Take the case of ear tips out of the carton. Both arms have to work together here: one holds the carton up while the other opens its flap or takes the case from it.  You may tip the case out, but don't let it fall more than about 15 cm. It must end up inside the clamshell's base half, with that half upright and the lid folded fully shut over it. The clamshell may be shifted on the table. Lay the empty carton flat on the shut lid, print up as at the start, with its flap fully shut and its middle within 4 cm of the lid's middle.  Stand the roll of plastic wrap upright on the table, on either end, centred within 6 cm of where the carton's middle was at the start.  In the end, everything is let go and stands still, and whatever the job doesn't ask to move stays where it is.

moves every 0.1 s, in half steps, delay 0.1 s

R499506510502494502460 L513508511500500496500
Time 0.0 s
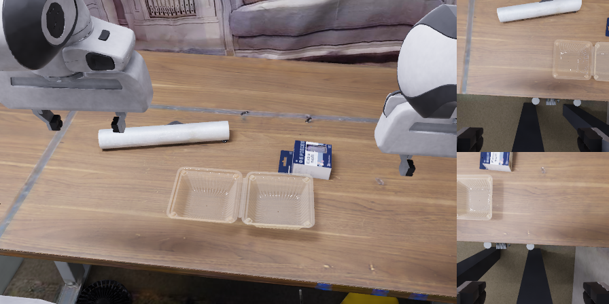C544 R578609351498600496600501493079e569519240 L455603366503600502600497494079e444520250

R498512518504490504460 L528514523499502492500
R497522534509480507460 L550526540499502486500
R494534545511474509480 L568538556496504480500
R493544551509472511500 L576546565494506478500
R492540539505478512500 L559540555494506482500
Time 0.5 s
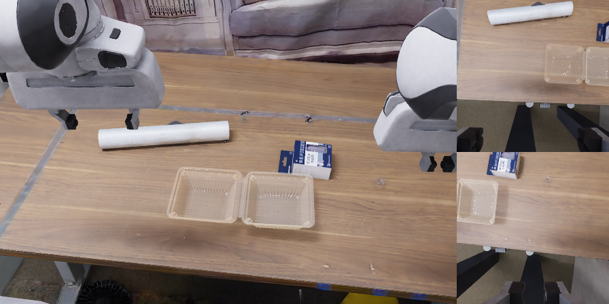C544 R578611356497600502600503504017e570518243 L462606370510599503599490493079e444518256

R492542541505476512500 L560540559492506483500
R490540547507474511500 L562540562494504480500
R491540553509472513500 L571542568496504478500
R492534545507478511500 L558538557496504482500
R495536549507476511500 L558540559494506482500
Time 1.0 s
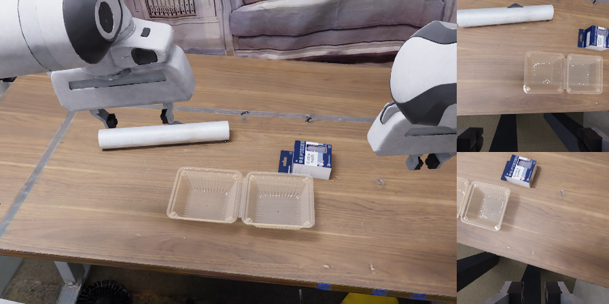C544 R577617362491599506598508519017e574515251 L474611379521598500597479491079e444514271

R493536555509474511500 L562542562494506480500
R494538561511470511500 L569544568496506478500
R495534551507476509500 L556540559497504484500
R495538553507476509500 L558542561497504484500
R495538555509474509500 L562544564496504482500
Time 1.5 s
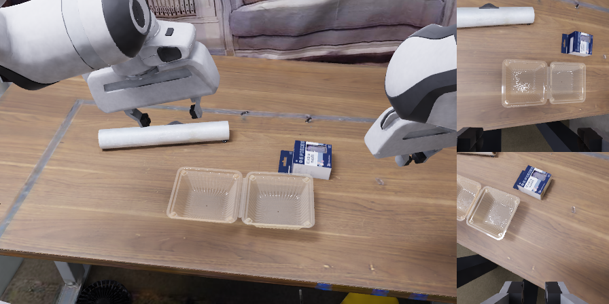C544 R575622370484598511593511535017e576513262 L485617388532595497594468490079e448513288

R496542561511472511500 L571546570498504480500
R497536553507476507500 L556540559499504484500
R499538554507476507500 L558544561499504484500
R497540557509474507500 L562544564498504482500
R498542562511472509500 L569548570498504480500
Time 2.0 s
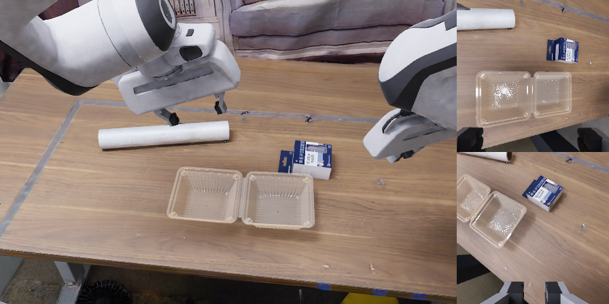C544 R574626378475596514585514550017e577513272 L496623397543590495589457489079e453515301

R499538552509478505500 L558542559499504484500
R501540554509476505500 L560546561499506484500
R499542556511474505500 L566546562498506482500
R498544562513472507500 L574546565496506480500
R501540554510478503500 L563540554497506484500
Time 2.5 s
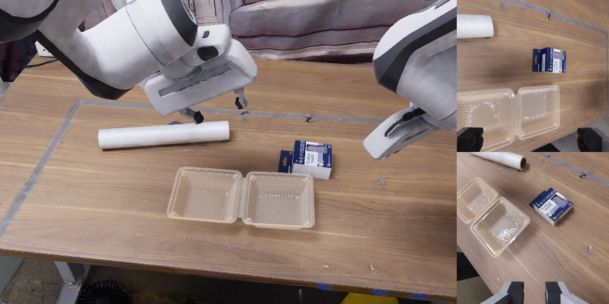C544 R573630384468593517577515562017e576514282 L505628406551586494585449488079e458519313

R501542556508476503500 L567542554494506482500
R499542556511474505500 L570542558494506480500
R498544560511472507500 L576544563494506476500
R499538550507476505500 L563540552494506480500
R499540552507476507500 L563542554494506480500
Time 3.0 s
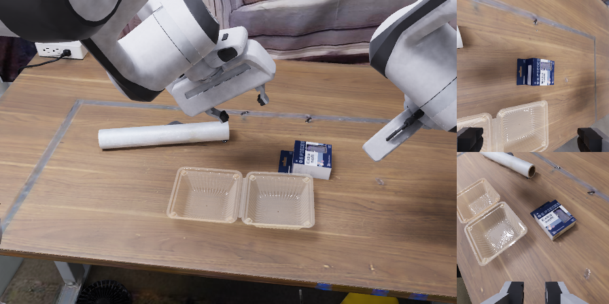C544 R572636393462591518565512575017e573516295 L517635416559580491579440487079e463527326

R499542556509474507500 L566544558496506478500
R500544560511470509500 L572546564496506476500
R503538550509476507500 L559540553496506480500
R503542554509474509500 L556554541497506484500
R499544558509472511500 L557568531497504486500
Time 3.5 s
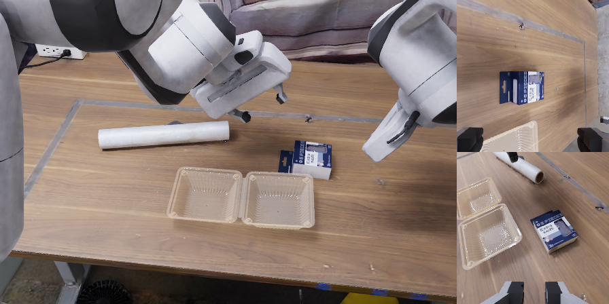C544 R571641400456588518552509585017e571520305 L527641423566574489573433487079e467535336

R498546562511470511500 L559576525497504486500
R497556575513464513500 L556580517497504488500
R494562585517458514500 L547578514499502492500
R496554569513468513500 L533556513
R496556569511470513500 L521536514
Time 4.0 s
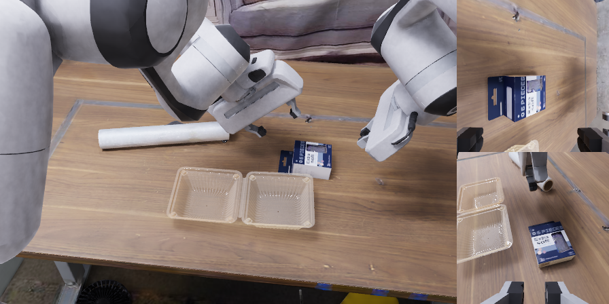C544 R571647410447583515533505594017e571527316 L535653424569571485570430487079e470543342

R494554563511472513500 L513518513
R492550563511472513500 L509508513
R495540551509480509500 L507508511
R490540539507486507500 L507508509
R486538527505492506500 L507510507
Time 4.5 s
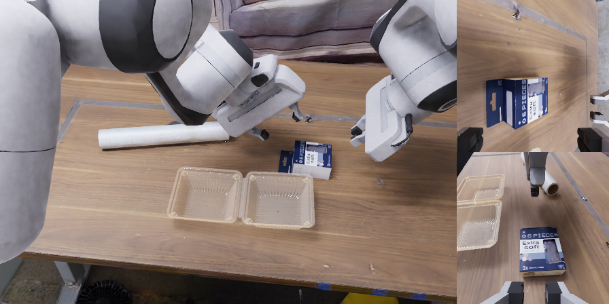C544 R569653417442581511520501598017e571533325 L535653425569571485570430487079e470544344

R482534522503494506500 L507510505
R484532518503496506500 L507512505
R488530517 L507512505
R490530517 L507512505
R492530517 L507512505
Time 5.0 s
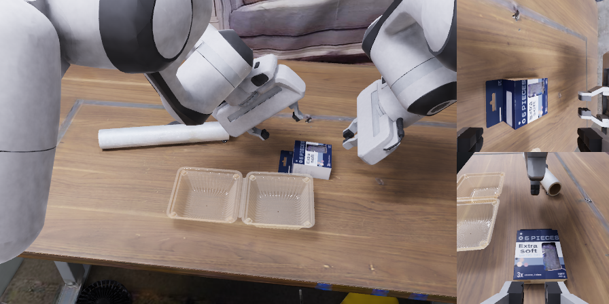C544 R566656418441580510519501598017e571536328 L535653425569571485570430487079e470544344

R492528517 L507512505
R495524514 L505510506
R497520514 L505508506
R501518514 L502504504
R501516514 L500500504
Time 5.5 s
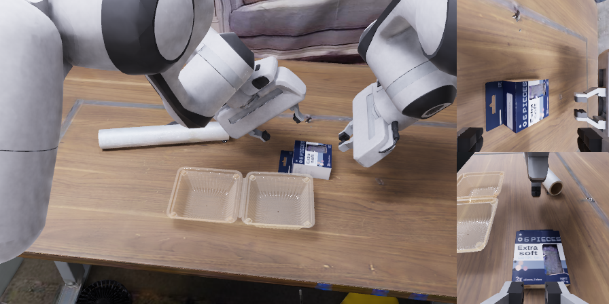C544 R565658419440579510518501598017e570537329 L536655425569571486569429486079e470545344

R503514514
R503514512
R503514512
R501516512
R501516512
R501516512
R501516512
R503516512
R503514510
R503510508
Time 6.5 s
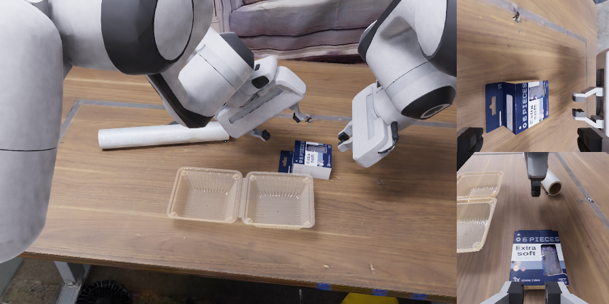C544 R565659419440579511518501598017e571538330 L536654425570570487569429486079e470545344

R501506506
R501504506
R501502506
R500502504
R502502504
R502504502
R502504502
R500504502
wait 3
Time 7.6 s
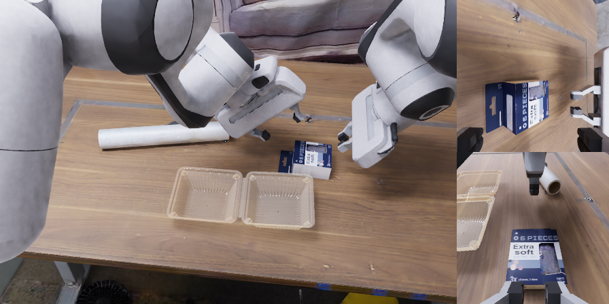C544 R565660420440579511518500598017e571539331 L536655426570570487569429486079e470545344

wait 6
R494504503
R488510503
R478522506500496500500
R475528508
R473530511
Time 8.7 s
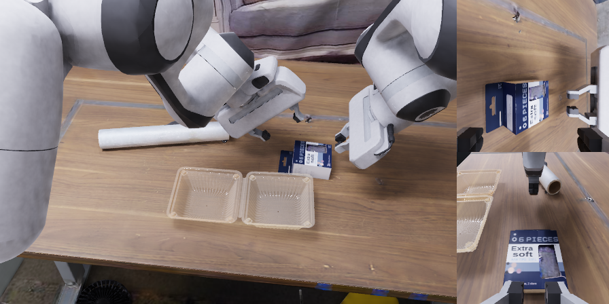C544 R563662421439579511517500598017e571540332 L536655426570570487569429486079e470545344

R477528510
R485518507
R491516507
R492514505
R492516505
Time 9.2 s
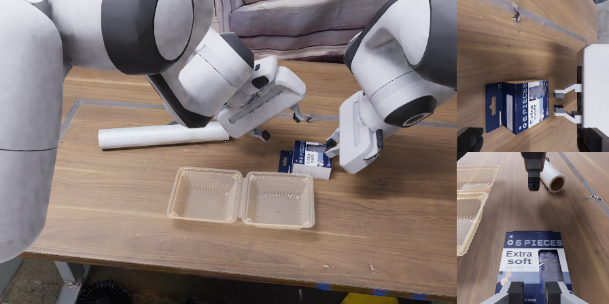C544 R560666422439579510517500599017e570543334 L536655426570570487569429486079e470545344

R492518505500498498500
R494516503
R496516502
R498510502
R498506502
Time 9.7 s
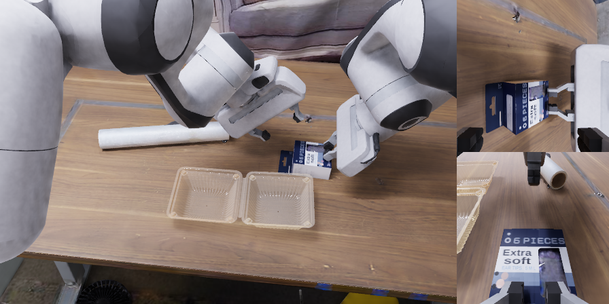C544 R559669422439579510516500599017e570544336 L536655426570570487569429486079e470545344

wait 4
R498504500
R500508500
R500512500
R502516500
R504516500
R508516499
R516516499
R522516496
R526516496
R530518495
R536518495
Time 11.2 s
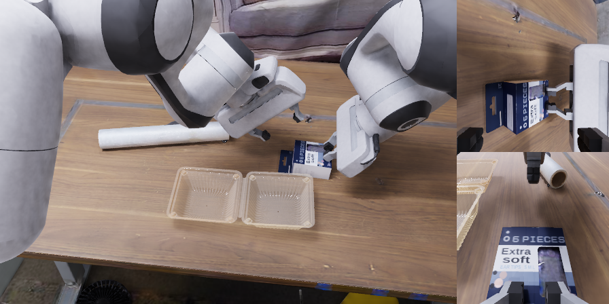C544 R560669422439579510516500599017e570545336 L536655426570570487569429486079e470545344

R537520492
R537520492
R535522491
R529522489
R521522490
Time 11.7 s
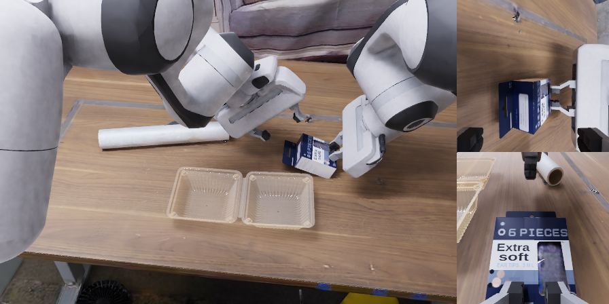C544 R563669423440579512517499599017e571545336 L536655426570570487569429486079e470545344

R515520491
R509520489
R507518489
R507518489
R507518489
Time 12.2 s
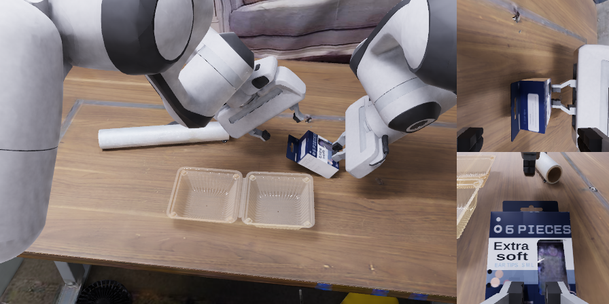C544 R564669423440579512517499598017e572545336 L536655426570570487569429486079e470545344

R507518489
R507518489
R507518489
R505518489
R503516490
R503516490
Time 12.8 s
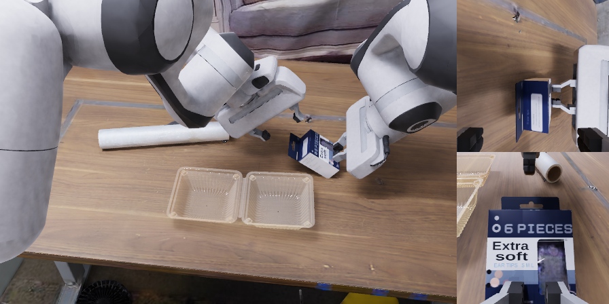C544 R565670423440579512517499598017e572545336 L536655426570570487569429486079e471546345

R503516490
R503516490
R503516490
R503516490
R503516490
R501516490
R501516490
R501516490
R501516490 L508508499
R501516490 L514516499500498500500
R501516490 L530534499500494500500
R501516490 L544550498500490500500
R501516490 L552552497500492500500
R501516490 L552550495
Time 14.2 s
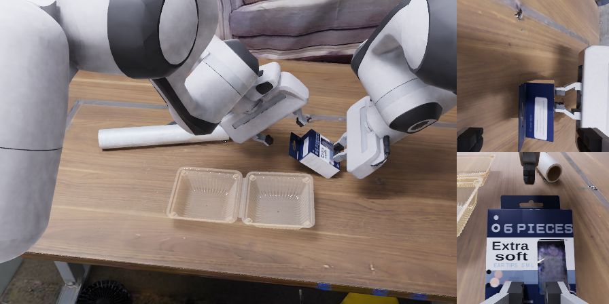C544 R565670423440579512517499598017e572545336 L541661425570570489569429490079e472549346

R501516490 L540536498
R501516490 L530524503
R501516490 L520510504502500500460
R501516490 L516500504502500500460
R501506490 L516494502502500500460
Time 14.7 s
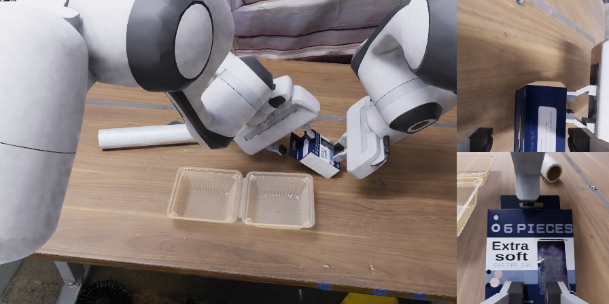C544 R565670423440579512517499598017e572545336 L545665425570570489569429490030e475553348

R501496490 L516494500502500500460
R507480489 L518496498502500502481
R511464489 L520496498
R513460489 L520498496
R517454486 L518500496
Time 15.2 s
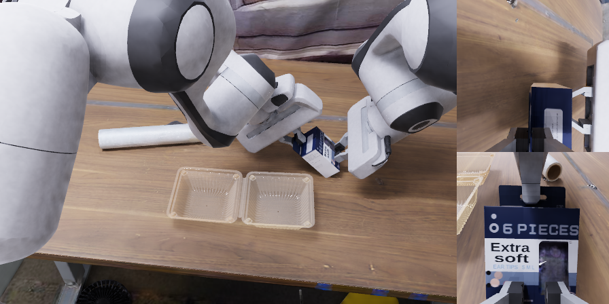C544 R566669423440580512517498599017e572545336 L547664425571570489569429488003e475553348

R519452486 L516502495
R521452484 L514502495
R520452482 L514502495
R518454480494500503500 L512502495
R514460481494500503500 L512502497
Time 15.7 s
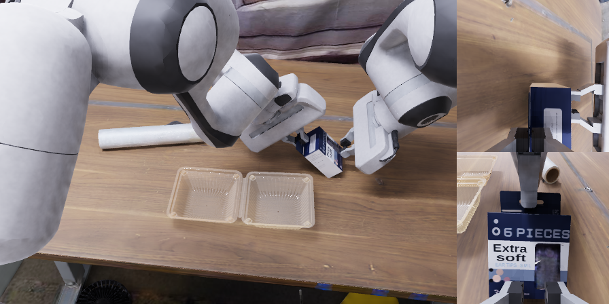C544 R569666423441580512516497599017e573544335 L548664425570570489569429488003e476553347

R512460479494500503500 L512500497
R512460477494500503500 L514498497
R510462477492500503500 L514498497
R508464477492500503500 L512498497
R506468477492500503500 L510498499
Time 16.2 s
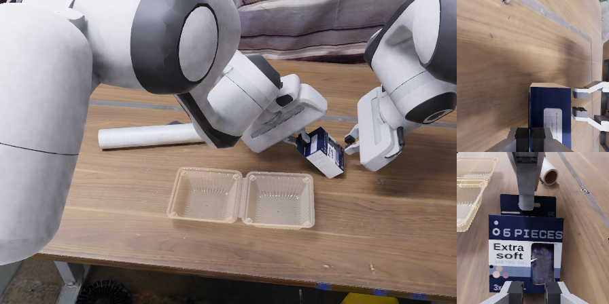C544 R571664423441580512515497599017e573543334 L548664424570570489569429487003e476553347

R504470478492500503500 L510498499
R504472478492502503500 L508498499
R504472478492502503500 L508498499
R504472478492502503500 L508498499
R504472478494502503500 L508498499
R502472478494502503500 L508498499
R502472478494502503500 L508498499
R502472478494502503500 L506498499
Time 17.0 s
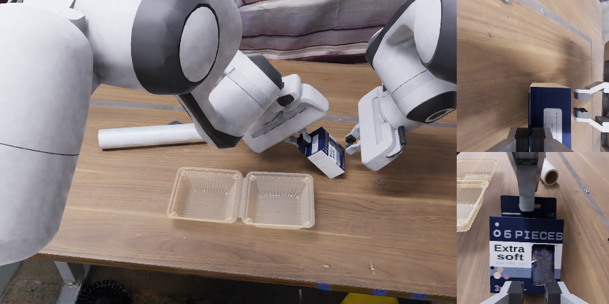C544 R571664423441580511515497599017e573542334 L549664424570570490570429488003e476553347

R502472478494502503500
R502472478494502503500
R502472480494500503500
R502478484
R503486490
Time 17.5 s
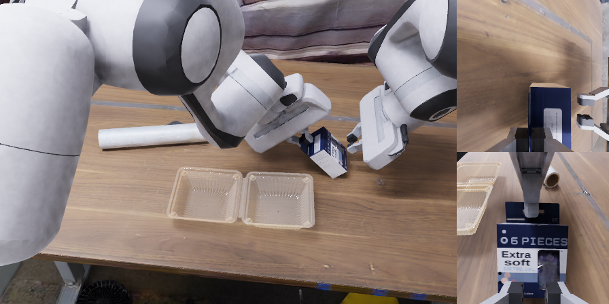C544 R571661421440579510516499599017e574541333 L550663424570571490570429489003e477553347

R501496494
R500502496
R500504498
hold
hold
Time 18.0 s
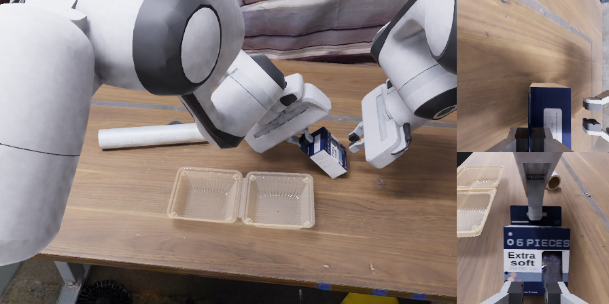C544 R571660420440579510515500599017e574540332 L550663424570571490570429489003e477553347

hold
R510490501501500508500 L498486500497500494498
R522480500501500514500 L498470500497498490498
R534442501504498520500 L500432498496498478498
R541406504506498524500 L501398494495498468498
